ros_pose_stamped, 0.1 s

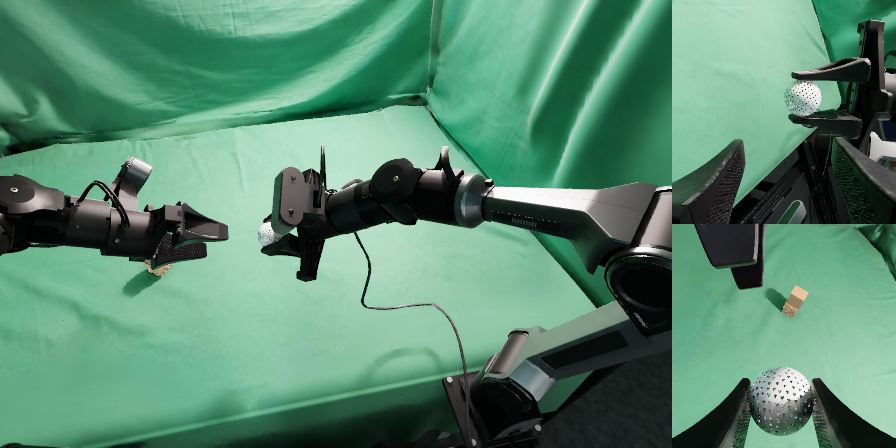R 238 -5 190, 33 74 -59, 94 -20 28, 39. L 219 82 224, 15 -82 -55, -28 -57 77, 61. Camera -160 -19 664, 64 -13 -76, -21 -98 0
right_pose: {position: {x: 0.2376, y: -0.0047, z: 0.1904}, orientation: {x: -0.651, y: -0.609, z: -0.417, w: 0.178}}
right_gripper: {position: 0.0391}
left_pose: {position: {x: 0.2191, y: 0.0815, z: 0.2242}, orientation: {x: 0.877, y: -0.092, z: 0.136, w: 0.452}}
left_gripper: {position: 0.0610}

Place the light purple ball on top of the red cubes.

right_pose: {position: {x: 0.2246, y: -0.0003, z: 0.1951}, orientation: {x: -0.631, y: -0.624, z: -0.416, w: 0.198}}
right_gripper: {position: 0.0339}
left_pose: {position: {x: 0.2122, y: 0.0742, z: 0.2305}, orientation: {x: 0.866, y: -0.082, z: 0.135, w: 0.474}}
left_gripper: {position: 0.0624}
